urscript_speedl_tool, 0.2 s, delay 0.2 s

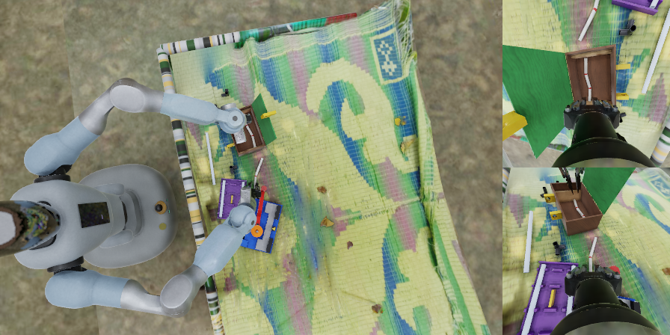R 13 1404 59, 16 86 49, 99 -14 -8, 22. L -30 1350 342, 14 96 24, -96 19 -20, 19. Camera 1429, 0 100 9, 100 0 0

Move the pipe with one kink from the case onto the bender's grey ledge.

speedl(in_tool([-0.003, 0.000, 0.005, 0.02, 0.01, -0.02]), a=5) # right
rq_move(255) # right
speedl(in_tool([0.000, 0.000, 0.000, 0.00, 0.00, 0.00]), a=5) # left
rq_move(206) # left
